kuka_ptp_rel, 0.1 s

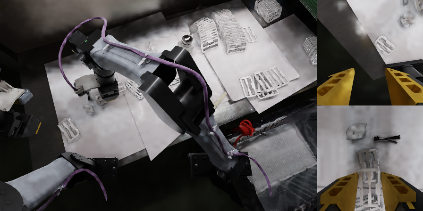R joints 51 137 116 -61 -16 -62, 278 182 44, -14 27 -95, 91 41 -1, 43. L joints 49 77 59 -73 0 59, 136 389 133, -1 0 -100, -18 -98 0, 60. Camera 55 -13 573, 29 -1 -96, -3 -100 0

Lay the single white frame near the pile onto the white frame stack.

R: PTP_REL {A1 0.24, A2 0.59, A3 0.72, A4 -0.38, A5 -0.07, A6 -0.75}
R: GRIP(37.8)
